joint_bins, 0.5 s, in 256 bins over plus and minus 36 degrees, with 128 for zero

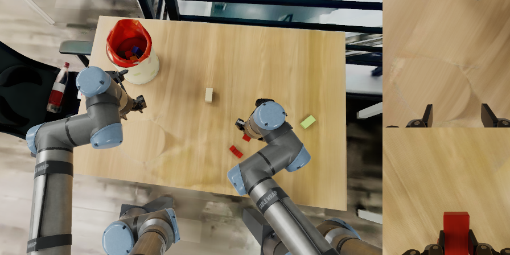R joints -50 -92 -119 -59 90 63, 435 -119 117, 0 0 -100, -40 -92 0, 30. L joints -70 -82 -112 -77 90 -11, 441 325 220, -1 0 -100, 51 -86 0, 61. Camera 266 29 1027, 18 9 -98, 13 -99 -7

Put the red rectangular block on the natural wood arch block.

132 71 195 119 128 90 0 128 128 128 128 128 128 175
